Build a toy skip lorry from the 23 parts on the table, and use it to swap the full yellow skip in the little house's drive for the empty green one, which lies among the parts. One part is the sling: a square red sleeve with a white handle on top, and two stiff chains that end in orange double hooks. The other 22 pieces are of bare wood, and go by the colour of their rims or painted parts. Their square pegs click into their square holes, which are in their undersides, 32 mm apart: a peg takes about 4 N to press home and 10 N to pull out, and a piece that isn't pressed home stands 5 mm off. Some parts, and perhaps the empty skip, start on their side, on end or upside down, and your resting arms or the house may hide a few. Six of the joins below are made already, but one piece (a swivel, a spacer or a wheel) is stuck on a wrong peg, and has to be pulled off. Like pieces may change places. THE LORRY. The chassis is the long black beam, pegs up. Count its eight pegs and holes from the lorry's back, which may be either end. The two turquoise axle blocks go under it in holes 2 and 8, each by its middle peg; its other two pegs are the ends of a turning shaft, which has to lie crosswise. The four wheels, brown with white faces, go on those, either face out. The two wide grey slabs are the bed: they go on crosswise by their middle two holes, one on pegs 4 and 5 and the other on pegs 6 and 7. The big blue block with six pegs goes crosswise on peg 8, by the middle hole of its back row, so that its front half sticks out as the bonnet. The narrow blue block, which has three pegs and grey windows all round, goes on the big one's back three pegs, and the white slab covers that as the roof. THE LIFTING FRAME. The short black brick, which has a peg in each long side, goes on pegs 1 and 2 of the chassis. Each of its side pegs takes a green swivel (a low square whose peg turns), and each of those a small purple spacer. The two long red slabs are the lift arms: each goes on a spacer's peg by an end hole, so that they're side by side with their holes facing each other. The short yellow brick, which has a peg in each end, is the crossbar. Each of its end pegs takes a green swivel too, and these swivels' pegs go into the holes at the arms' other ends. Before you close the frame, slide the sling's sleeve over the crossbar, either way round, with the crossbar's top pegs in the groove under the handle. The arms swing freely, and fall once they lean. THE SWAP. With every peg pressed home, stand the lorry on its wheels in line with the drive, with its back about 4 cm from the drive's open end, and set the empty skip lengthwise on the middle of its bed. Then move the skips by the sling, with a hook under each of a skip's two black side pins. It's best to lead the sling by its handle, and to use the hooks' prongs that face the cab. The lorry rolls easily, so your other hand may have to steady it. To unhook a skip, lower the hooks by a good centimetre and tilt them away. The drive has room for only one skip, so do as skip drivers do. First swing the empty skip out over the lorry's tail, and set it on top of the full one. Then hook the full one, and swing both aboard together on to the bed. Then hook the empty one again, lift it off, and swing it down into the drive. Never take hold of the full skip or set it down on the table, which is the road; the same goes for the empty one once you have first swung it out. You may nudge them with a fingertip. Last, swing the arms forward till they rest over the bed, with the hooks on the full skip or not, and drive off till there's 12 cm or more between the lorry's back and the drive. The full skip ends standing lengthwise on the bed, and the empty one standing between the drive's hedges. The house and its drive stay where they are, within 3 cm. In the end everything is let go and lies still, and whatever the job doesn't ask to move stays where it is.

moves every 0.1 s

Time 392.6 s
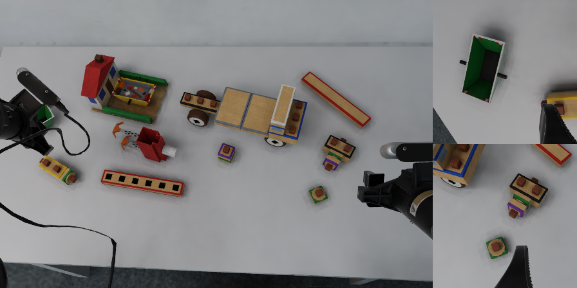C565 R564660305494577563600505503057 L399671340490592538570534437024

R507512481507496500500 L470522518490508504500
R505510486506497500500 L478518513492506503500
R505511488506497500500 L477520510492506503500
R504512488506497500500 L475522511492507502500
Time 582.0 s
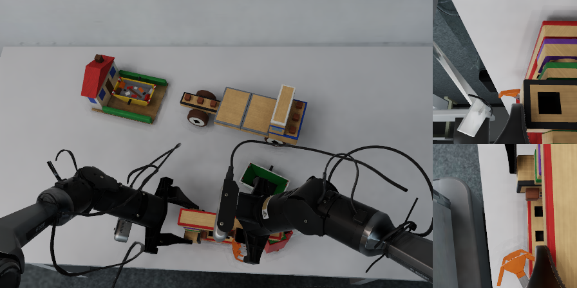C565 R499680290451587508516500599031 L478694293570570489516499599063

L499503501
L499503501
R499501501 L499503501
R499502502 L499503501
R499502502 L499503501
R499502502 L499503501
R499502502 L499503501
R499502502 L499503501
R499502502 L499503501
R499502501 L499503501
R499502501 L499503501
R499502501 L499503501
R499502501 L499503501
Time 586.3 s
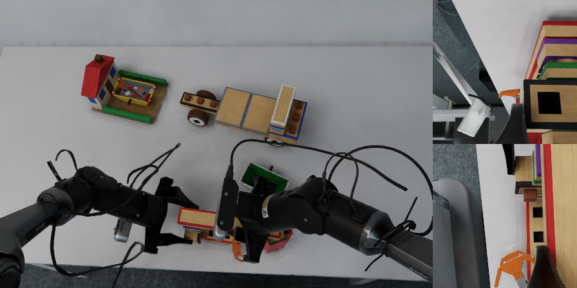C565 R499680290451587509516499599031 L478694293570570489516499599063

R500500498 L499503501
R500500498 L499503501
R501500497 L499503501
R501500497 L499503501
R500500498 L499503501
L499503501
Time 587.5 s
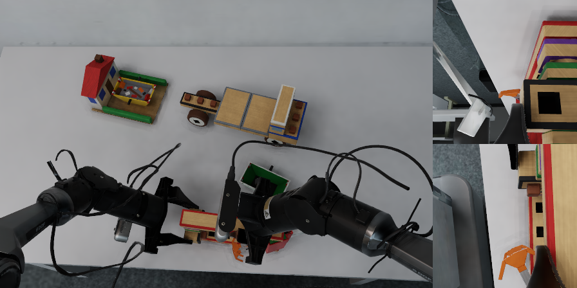C565 R500679289452587508516500599031 L478694293570570489516499599063

R496495503 L499503501
R496495503 L499503501
R496495503 L499503501
R496496503 L499503501
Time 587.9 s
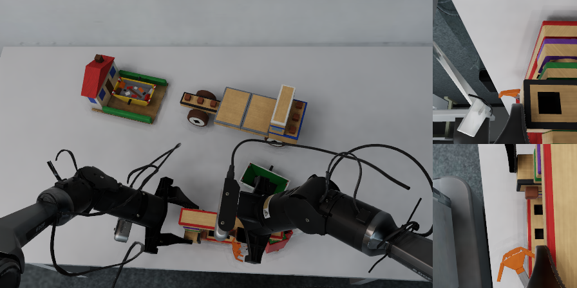C565 R500678290452587508516500599031 L478694293570570489516499599063

R498498502 L499503501
L499503501
L499503501
L499503501
L499503501
R499503500 L499503501
R498505500501500501490 L499503501
R499506500 L499503501
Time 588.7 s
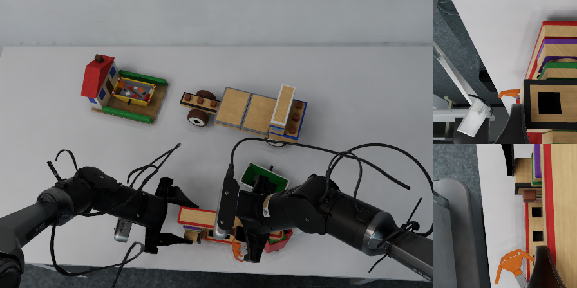C565 R499678290451587509517499599031 L478694293570570489516499599063

R499507500 L499503501
R499508499 L499503501
R499508499 L499503501
R499507499 L499503501
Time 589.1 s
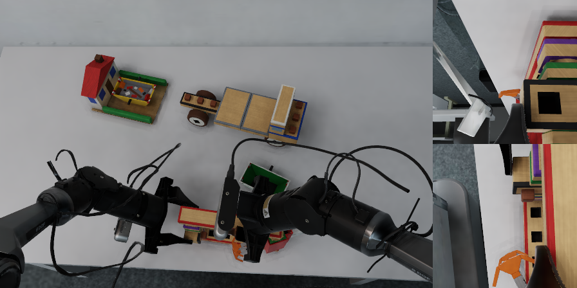C565 R499679291451587510517498599031 L478694293570570489516499599063

R499505499 L499503501
R499505499 L499503501
R499504499 L499503501
R499503499 L499503501
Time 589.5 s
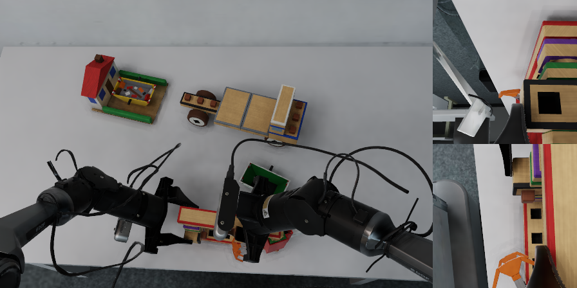C565 R499680291450586510517498599031 L478694293570570489516499599063

R500504499 L498503501
R501504499 L499503501
R501504499 L499503501
R501504499 L498503501
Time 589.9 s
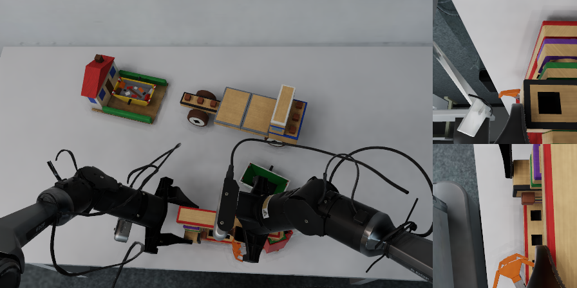C565 R499680290450586510517498599031 L478694293570570489516499599063

R502504499 L499503501
R502502498 L499503501
R502500498 L498503501
R501500498 L499503501
R501500498 L499503501
R502500498 L498503501
R502500499 L499503501
R502500499 L499503501
R502500499 L499503501
L499503501
L499503501
L499503501
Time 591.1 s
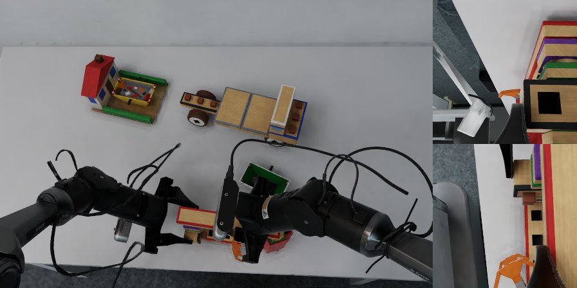C565 R499680290450586510517498599031 L478694293570570489516499599063

L499503501
R501498499 L499503501
R500497499 L499503501
R500496500 L499503501
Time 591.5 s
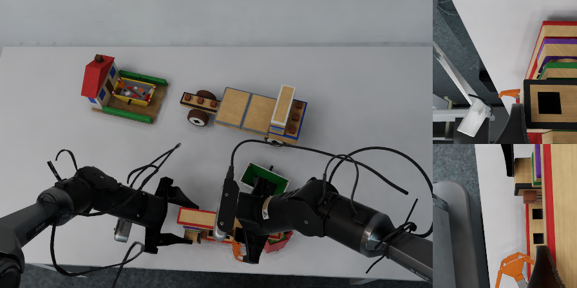C565 R499680290450586510517499598031 L478694293570570489516499599063

R499496501 L499503501
R499497501 L499503501
R499497501 L499503501
R499497501 L499503501
R499497501 L499503501
R499497501 L499503501
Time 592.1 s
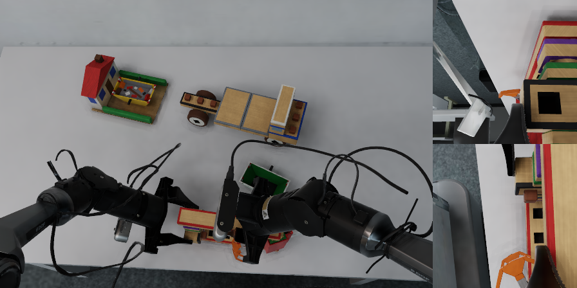C565 R499680290451586509517499598031 L478694293570570489516499599063

R499497501 L499503501
R499497501 L499503501
R499498501 L499503501
R499498501 L499503501
R499498501 L499503501
R499498501 L499503501
L499503501
R499498501 L499503501
L499503501
R500501501 L499503501
R501504501 L499503501
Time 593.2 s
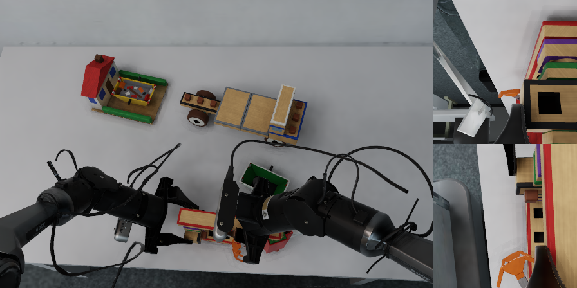C565 R499679290451587509517499599031 L478694293570570489516499599063

R501504501 L499503501
R501504501 L499503501
R501504501 L499503501
R500503501 L499503501
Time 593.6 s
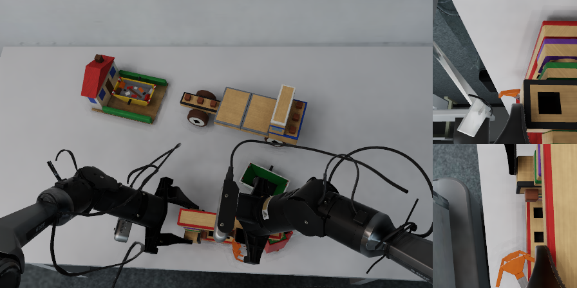C565 R499680290451586509516498599031 L478694293570570489516499599063

R500503500 L499503501
R501503500 L499503501
R501502500 L499503501
R501502500 L498503501
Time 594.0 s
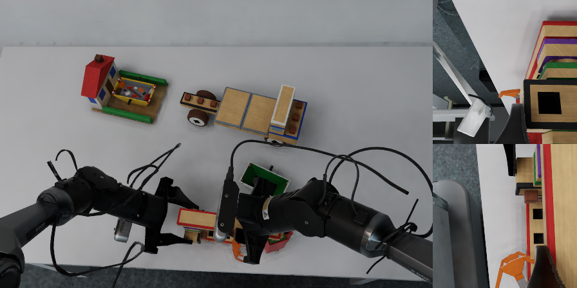C565 R499680290450586510516498599031 L478694293570570489516499599063

R501502500 L499503501
R501502500 L499503501
R501502500 L499503501
R501502500 L499503501
L499503501
L499503501
L499503501
L499503501
R500500501 L499503501
R499497502 L499503501
R499497502 L499503501
R499498502 L499503501
R499498501 L499503501
R499498501 L499503501
R499498501 L499503501
R499498501 L499503501
R499498501 L499503501
R499498501 L499503501
R499498500 L499503501
R499498500 L499503501
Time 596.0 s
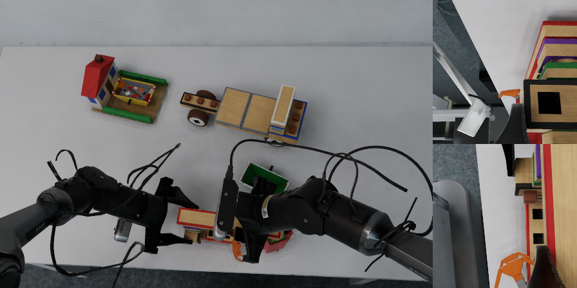C565 R499680290451586509516499599031 L478694293570570489516499599063

L499503501
L499503501
L499503501
L499503501
R501501499 L499503501
R502504498 L499503501
R502504498 L499503501
R502504499 L499503501
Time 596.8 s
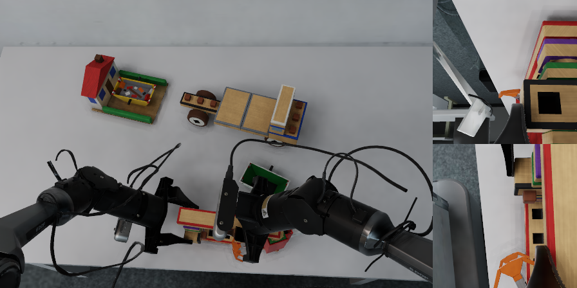C565 R499680290451586509516499599031 L478694293570570489516499599063

R502504498 L499503501
R502503498 L499503501
R502503498 L499503501
R502503498 L499503501
R502503498 L499503501
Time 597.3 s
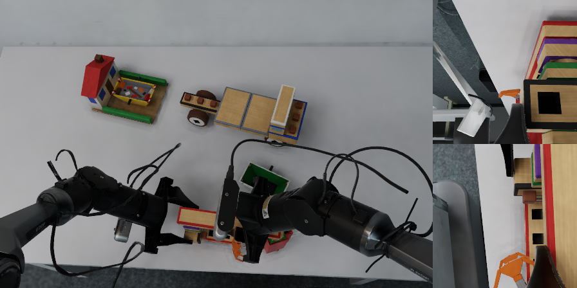C565 R499680290450586510517499599031 L478694293570570489516499599063

R502503499 L498503501
R502503499 L499503501
R501503499 L499503501
R501503499 L498503501
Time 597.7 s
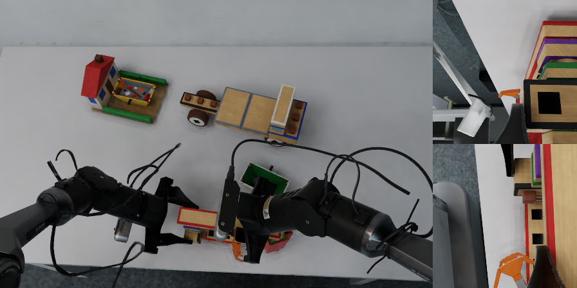C565 R499680290450586510517498599031 L478694293570570489516499599063

R501503499 L498503501
R500501499 L499503501
R499499499 L499503501
L498503501
L498503501
L499503501
L499503501
L498503501
L498503501
L499503501
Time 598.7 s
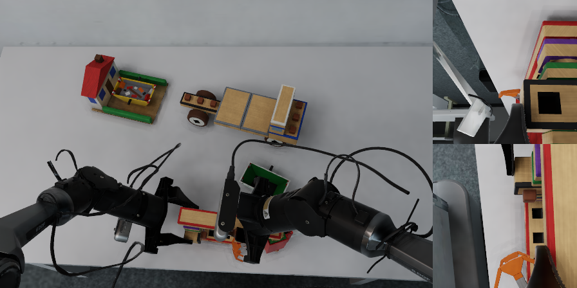C565 R499680290450586510517499599031 L478694293570570489516499599063

L499503501
L498503501
L499503501
L499503501
L498503501
R500500499 L499503501
L499503501
L498503501
L499503501
L499503501
L498503501
L498503501
L499503501
L499503501
R502501500 L498503501
R502503501 L498503501
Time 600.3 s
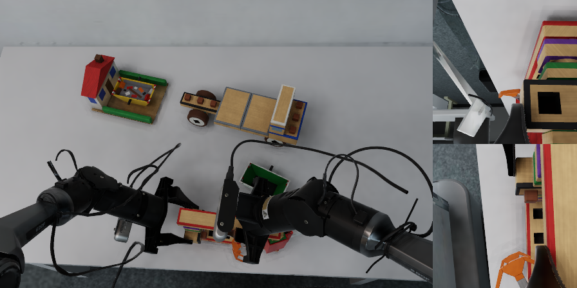C565 R499680290450586509517499599031 L478694293570570489516499599063

R502503501 L499503501
R502503501 L499503501
R502503500 L498503501
R502503500 L499503501
R502503500 L499503501
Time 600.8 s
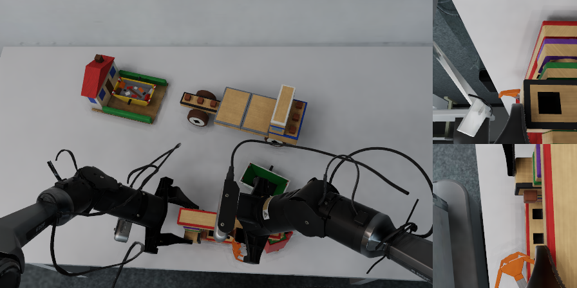C565 R499680290450586510516498599031 L478694293570570489516499599063

R502502500 L498503501
R502503499 L499503501
R502503500 L499503501
R501502500 L498503501
R501503500 L499503501
R500496501500500500490 L499503501
R498490501501501501490 L498503501
R498491501 L499503501
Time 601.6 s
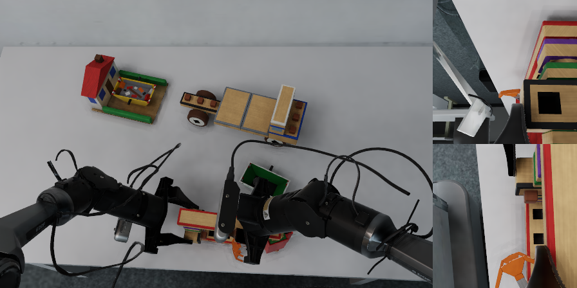C565 R499680290450586510517498599031 L478694293570570489516499599063

R498491501 L499503501
R498491502500500501490 L498503501
R498490502499500501490 L498503501
R498491502 L499503501
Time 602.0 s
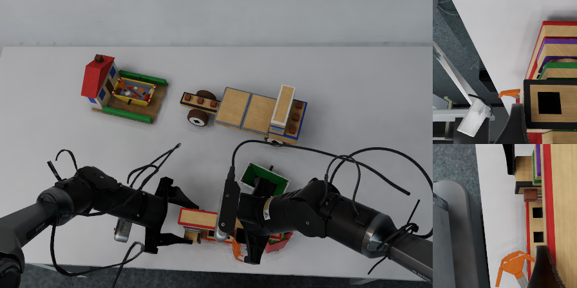C565 R499680290450586510517499599031 L478694293570570489516499599063

R497490503 L499503501
R497491502 L498503501
R497491502 L499503501
R496492503 L499503501
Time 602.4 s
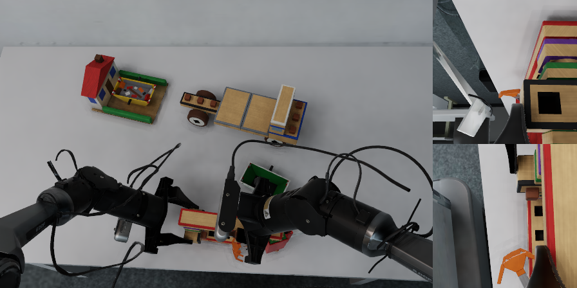C565 R499679290451587509516500599031 L478694293570570489516499599063

R497493503 L498503501
R498496502 L498503501
R499498501 L499503501
L499503501
L498503501
L498503501
L499503501
R503500499 L499502501
R506500498 L499501500500500500490
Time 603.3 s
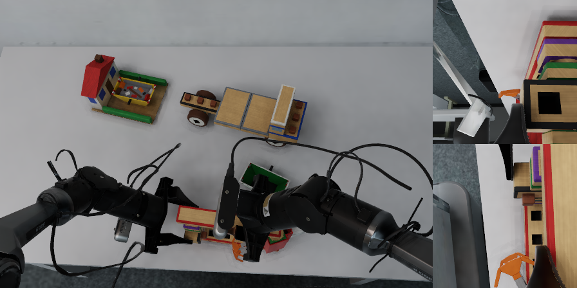C565 R499677291449586510517499599031 L478694293570570489516499599063

R508501497 L500499500
R507503497
R505503497
R504503498
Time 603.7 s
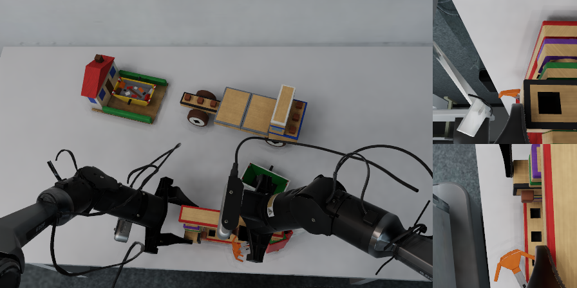C565 R500677290449585510517499599031 L478694293570570489516499599063

R503503498
R503503498
R503504497
R502503498
R501502499
hold
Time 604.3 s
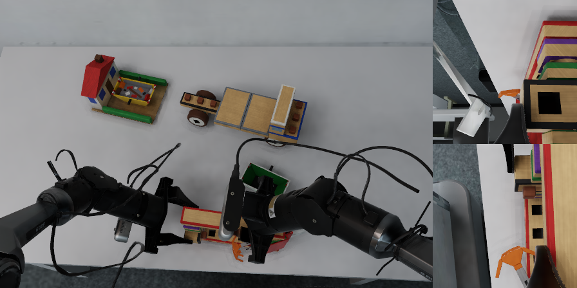C565 R501678290450586509517499599031 L478694293570570489516500599063

hold
R500502499
R499505499501499499490
R499506499
R498505501
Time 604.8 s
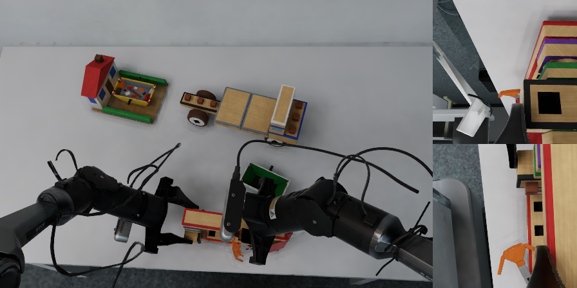C565 R501679289450586509517500599031 L478694293570570489516500599063

R498505502
R497505502
R497505502
R497504502
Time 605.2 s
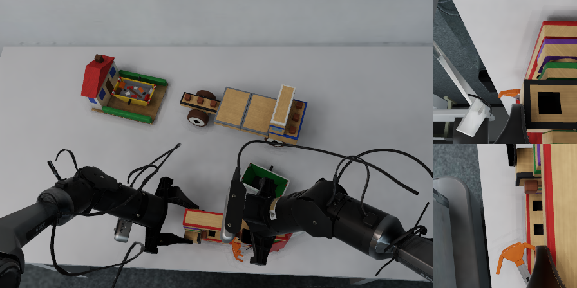C565 R502679289450586509516499599031 L478694293570570489516500599063

R497504501
R497503501
R497503501
R498502501
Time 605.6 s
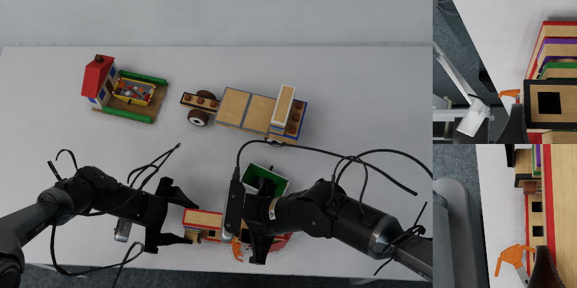C565 R501680290450586510516498599031 L478694293570570489516500599063

R499502500
hold
hold
hold
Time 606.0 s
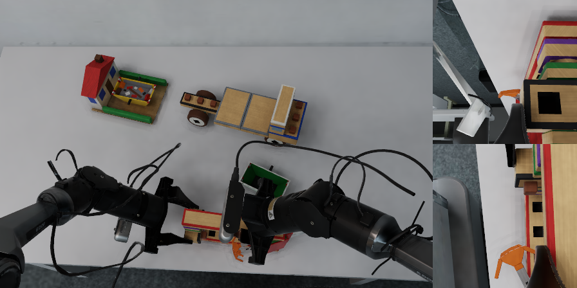C565 R501680290450586510516498599031 L478694293570570489516500599063

hold
R500501500
R500503499
R500503499
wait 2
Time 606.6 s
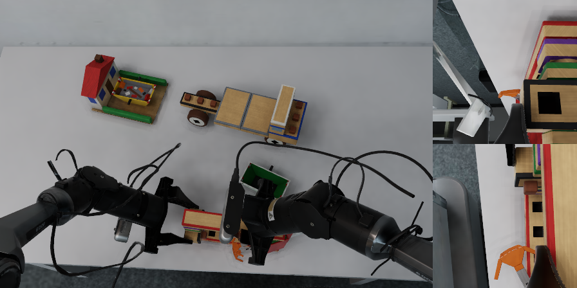C565 R501681290450586510517498599031 L478694293570570489516500599063

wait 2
R502505498498500498490
R504510496497500497490
R506515494496499495490
R508519493496499494490
R510523491495499492490
R512527490494498491490
R514531488493498490490
R516534486492498489490
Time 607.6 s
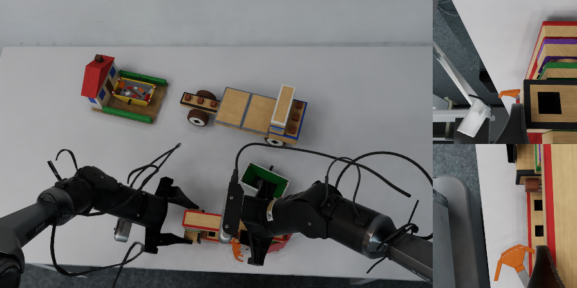C565 R501683290451587509517499599031 L478694293570570489516499599063

R517536485492497488490
R518535485492497488490
R518536484492497488490
R519539483491497487490
R520541483491497486490
R521543482490496486490
R522545481490496485490
R522545481490496485490
R522545481490496485490
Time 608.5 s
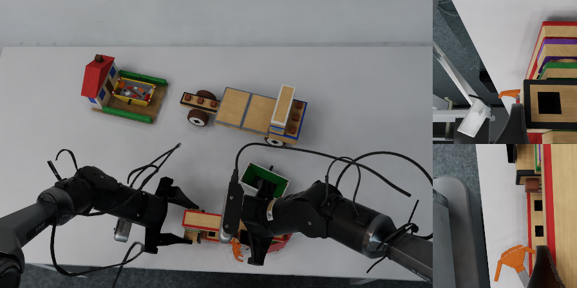C565 R501683290451587509517499599031 L478694293570570489516500599063

R523545480490496485490
R524546479489496484490
R524546479489496484490
R523546479490496484490
R523546480490496484490
R523546480490496484490
R523546480490496484490
R523546480490496484490
R523546480490496484490
R523546480490496484490
R523546480490496484490
R523546480490496484490
R518534484492497488490
R513522489495498492490
R508511493497499496490
R503501497500500499490
R502498498500500500490
R500497500501500501490
R500497500
R501498500
R501498500
R501498500
R501498499
R501498499
R501498500
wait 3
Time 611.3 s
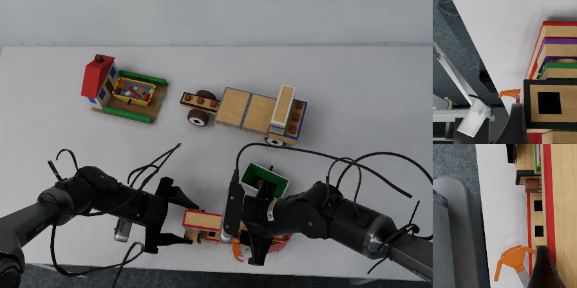C565 R501683290450586510517499599031 L478694293570571489516500599063

hold
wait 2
L500500499500494500490
L500500499500487500490
L500500498500481500490
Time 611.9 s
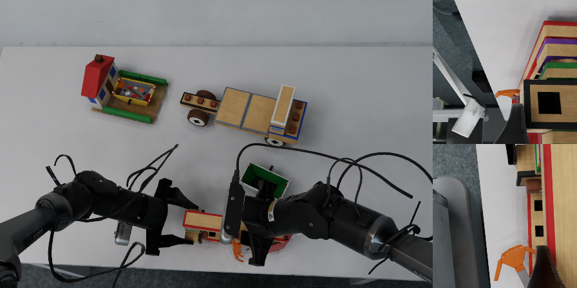C565 R501682289450586510517499599031 L478694293571571495509499600063

L499500498499478500490
L499500499499477500490
L499501499499477500490
L499501499499477500490
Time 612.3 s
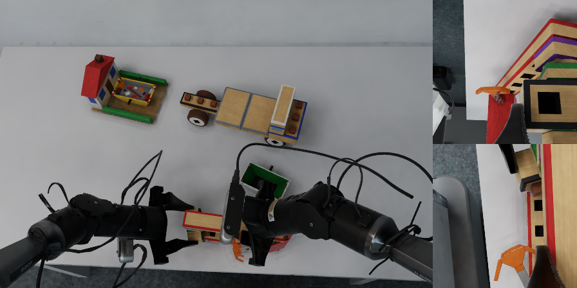C565 R501682289450586510516498599031 L478694293569571512484499599063

L499501499500478500490
L499501499500485500490
L498501500500492500490
hold
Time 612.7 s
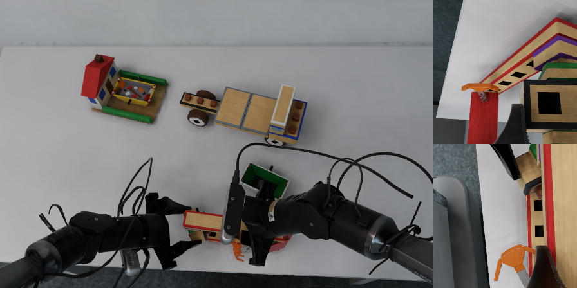C565 R501682290451586510516498599031 L479694293567571522469499595063

hold
hold
hold
hold
hold
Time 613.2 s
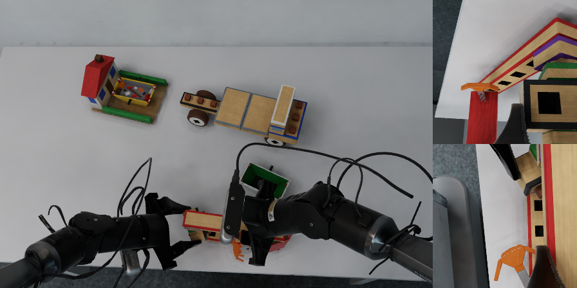C565 R501682290450586510516498599031 L479694293567571523469499595063

hold
hold
R499500500500500500514
R499500500500500500510
R500500500500500500507
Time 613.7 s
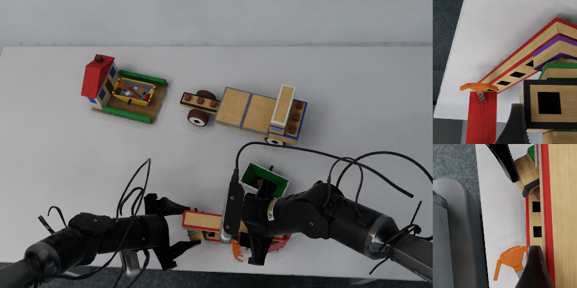C565 R501682290450586510516498599040 L478694292566571523468499595063

R501502499
R501503499
R501503499
R501505499
R501508499
R501511500
R501511501
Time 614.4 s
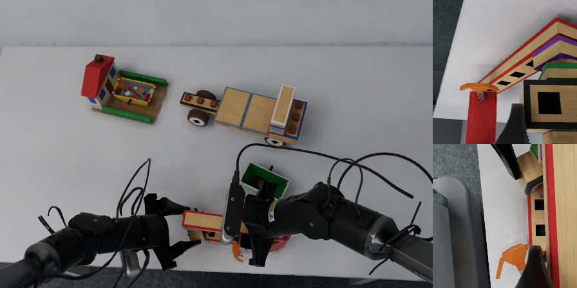C565 R501683289450586509516499599040 L478694292566571523468499595063

R500509502501500500460
R500507502501501500460
R500507501500501500470
R500506502500501500470
R500507502501500499470
R500507501
R500506501
R500506501
R500506501
R500506501
R500506501
R500506501
R500506501
R500502501500500500490
R499497500
R499498500
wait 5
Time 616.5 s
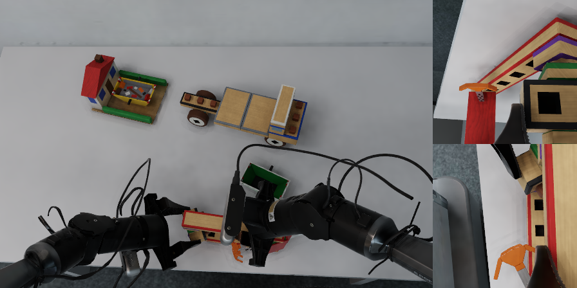C565 R501683289450586510516498599031 L478694292566571523468499595063

hold
R499499500500500501514
R499499500500500501511
R500499501501500501507
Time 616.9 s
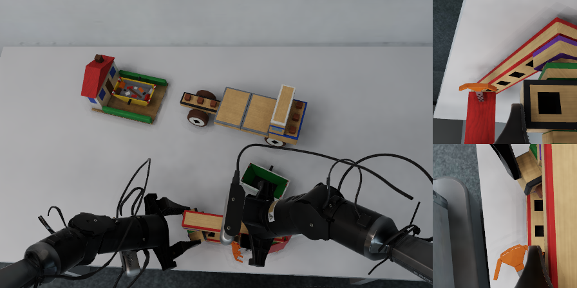C565 R501683289450586510516498599041 L478694292566571523468499595063

hold
hold
hold
R500503500
R500506500
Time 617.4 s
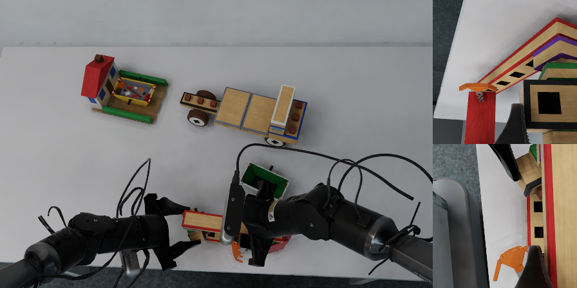C565 R501683289449585510516498599041 L478694292566571523468499595063

R501509500500500499500
R501509500
R501508500499500499460
R501507499499501499460
